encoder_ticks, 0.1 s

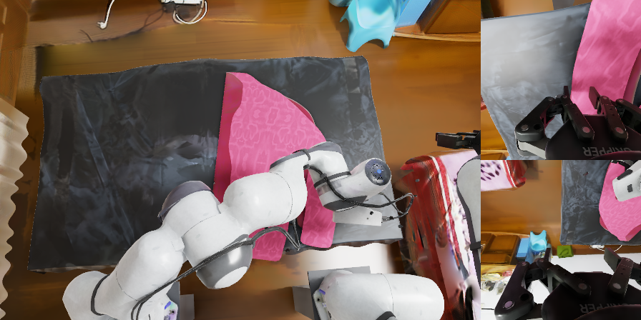R joints -6 -50 -30 -148 -9 128 -27, 357 -533 410, 49 2 -87, 1 100 2, 88. L joints -50 46 -19 -89 19 131 -69, 290 -331 48, 1 1 -100, 16 99 1, 40. Camera 69 12 1223, 31 -2 -95, -8 -100 0
1985,1480,1706,362,1951,3506,1735,88,1481,2570,1829,1038,2270,3537,1267,40

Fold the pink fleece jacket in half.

1985,1480,1706,362,1951,3506,1735,88,1503,2513,1805,1021,2250,3496,1285,40
